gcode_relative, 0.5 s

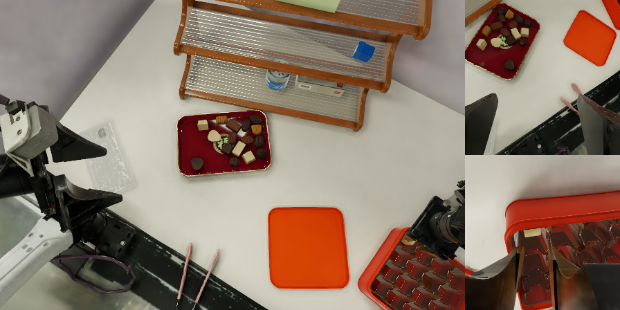R 356 -360 73, 16 -22 -96, -17 -97 19, 25. L 135 213 319, 70 -56 -44, -51 -83 24, 86. Camera 150 -2 761, 23 14 -96, 51 -86 0

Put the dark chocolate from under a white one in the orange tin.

T1 G91 G1 X-3.4 Y28.1 Z37.5 A0.7 B-0.4 C1.9 S24.6
